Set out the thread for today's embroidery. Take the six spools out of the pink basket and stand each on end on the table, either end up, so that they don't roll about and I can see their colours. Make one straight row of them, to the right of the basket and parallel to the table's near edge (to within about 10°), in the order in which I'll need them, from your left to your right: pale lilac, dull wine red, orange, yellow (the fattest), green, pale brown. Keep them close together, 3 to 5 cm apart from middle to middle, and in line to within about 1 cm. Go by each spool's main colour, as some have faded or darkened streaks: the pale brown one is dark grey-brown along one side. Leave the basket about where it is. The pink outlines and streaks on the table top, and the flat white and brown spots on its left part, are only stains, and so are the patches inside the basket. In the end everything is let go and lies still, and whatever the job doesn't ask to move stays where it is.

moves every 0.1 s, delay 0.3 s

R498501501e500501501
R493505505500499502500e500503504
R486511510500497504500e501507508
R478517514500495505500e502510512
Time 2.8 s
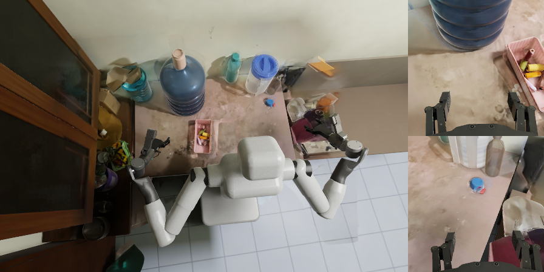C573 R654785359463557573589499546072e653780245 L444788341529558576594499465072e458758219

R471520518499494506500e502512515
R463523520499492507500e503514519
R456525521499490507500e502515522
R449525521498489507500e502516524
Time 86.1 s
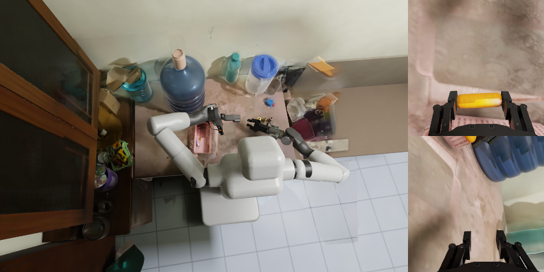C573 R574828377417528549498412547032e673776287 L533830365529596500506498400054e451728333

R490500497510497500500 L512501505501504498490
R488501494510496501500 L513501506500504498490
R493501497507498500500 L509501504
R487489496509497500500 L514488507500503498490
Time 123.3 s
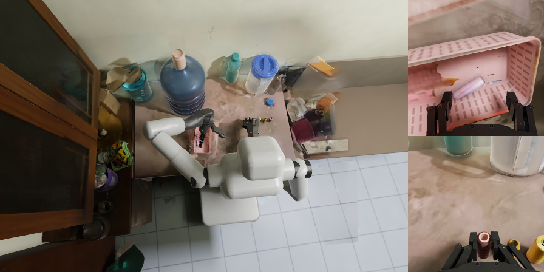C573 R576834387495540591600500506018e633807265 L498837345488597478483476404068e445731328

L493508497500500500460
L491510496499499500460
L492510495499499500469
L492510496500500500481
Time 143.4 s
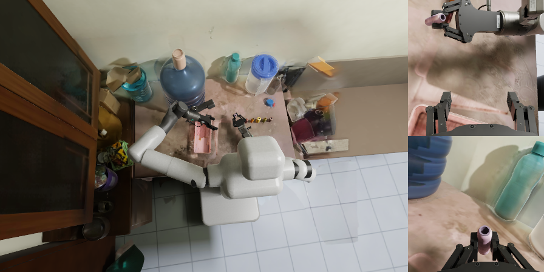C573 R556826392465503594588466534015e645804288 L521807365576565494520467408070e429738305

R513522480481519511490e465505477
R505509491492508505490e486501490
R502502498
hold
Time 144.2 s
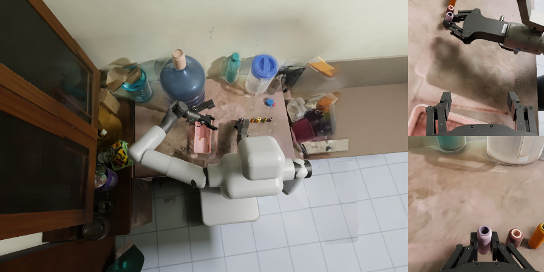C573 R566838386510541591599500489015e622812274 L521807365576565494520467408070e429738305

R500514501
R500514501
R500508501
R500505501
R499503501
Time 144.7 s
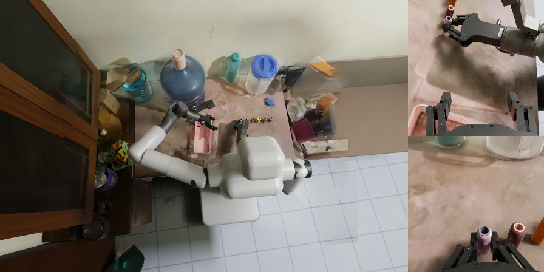C573 R566843386510541591599501488015e622812274 L521807365576565494520467408070e429738305

R499502501501499499514
R499501501501499499514
R500501501500500500511
R500499501
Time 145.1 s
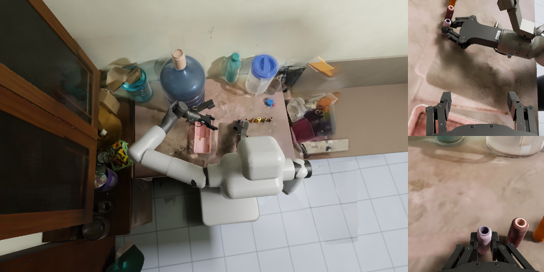C573 R567845386511540591599500488016e622812274 L521807365576565494520467408070e429738305

hold
hold
hold
R500484501
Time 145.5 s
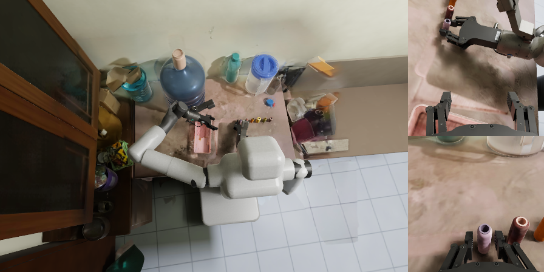C573 R566845386510540591599500489028e622812274 L521807365576565494520467408070e429738305

R500469500
R500461500
R500462500e492500494
R499465495e490500490
R500481494e499500497 Le500500500
R499483492
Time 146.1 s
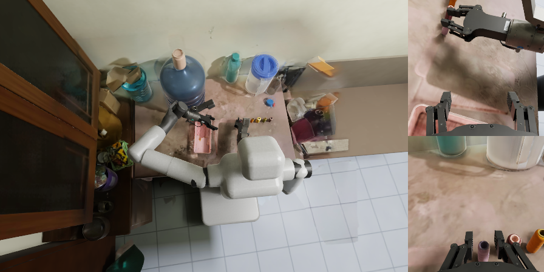C573 R566833387510540591599499489028e621812274 L521807365576565494520467408070e429738305

R499488494
R499493498
R500501499
hold
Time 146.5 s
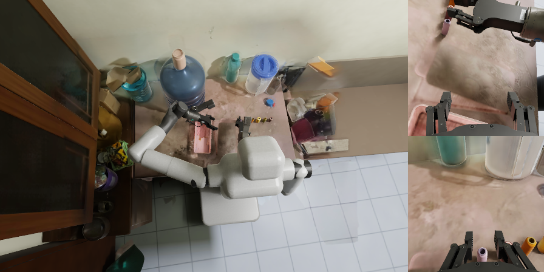C573 R566824385511540591599500489028e620812273 L521807365576565494520467408070e429738305

hold
hold
hold
hold
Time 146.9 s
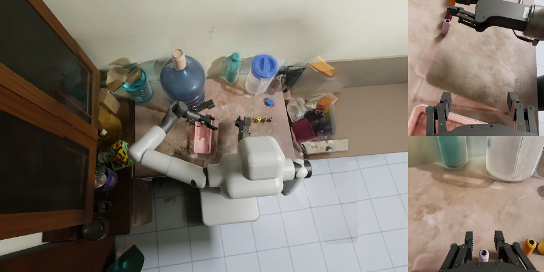C573 R566823385510540591599500489028e620812273 L521807365576565494520467408070e429738305

hold
hold
hold
hold
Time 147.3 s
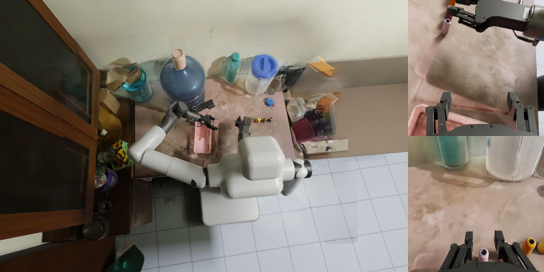C573 R566823384510540591599500489028e620812273 L521807365576565494520467408070e429738305

hold
hold
hold
hold
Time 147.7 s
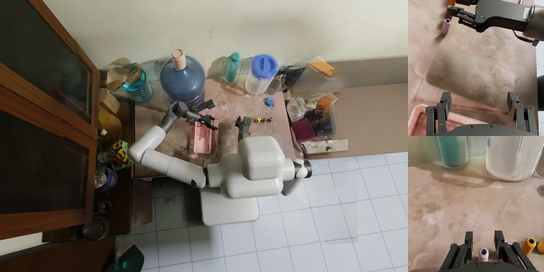C573 R566823384510540591599500489028e620812273 L521807365576565494520467408070e429738305

done
